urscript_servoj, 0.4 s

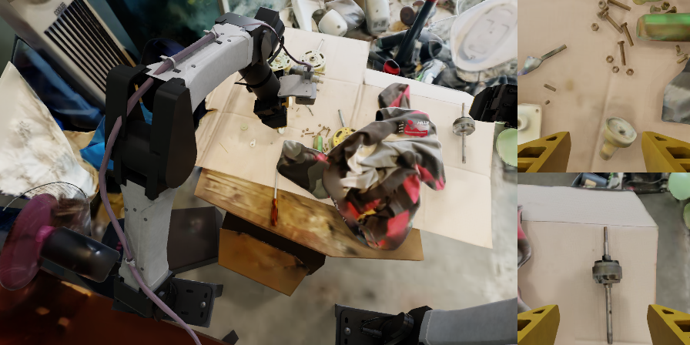R joints -24 105 80 -32 -8 -14, 438 -392 146, 56 -8 -82, -13 -99 1, 58. L joints -17 134 113 -62 22 69, 446 30 68, 1 -39 -92, -100 -5 1, 46. Camera 69 -10 618, 36 13 -92, 15 -99 -8
servoj([-0.4140, 1.8246, 1.3940, -0.5525, -0.1463, -0.2366]) # right
rq_move(99) # right
servoj([-0.2971, 2.3381, 1.9755, -1.0795, 0.3860, 1.2011]) # left
rq_move(129) # left

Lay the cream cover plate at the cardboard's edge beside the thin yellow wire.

rq_move(96) # right
servoj([-0.3043, 2.2625, 1.9589, -0.9856, 0.2894, 0.7779]) # left
rq_move(159) # left
